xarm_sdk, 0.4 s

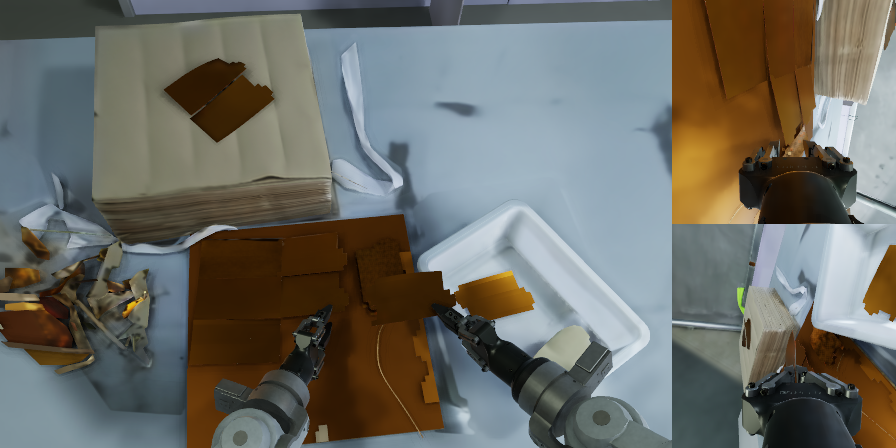R 454 -160 174, 67 62 -41, -22 -36 -91, 4. L 470 10 59, 83 -26 -50, 52 3 85, 36. Camera 97 -35 1027, 50 4 -87, 8 -100 0
right.set_servo_cartesian([454.4, -159.9, 174.2, -114.3, -6.0, -44.8])
right.set_gripper_position(36)
left.set_servo_cartesian([470.1, 10.1, 58.8, 120.1, 8.9, 78.0])
left.set_gripper_position(300)

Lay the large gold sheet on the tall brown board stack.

right.set_servo_cartesian([490.9, -223.6, 175.9, -115.6, -6.5, -39.4])
right.set_gripper_position(0)
left.set_servo_cartesian([489.1, 3.7, 40.0, 120.4, 8.9, 78.0])
left.set_gripper_position(301)
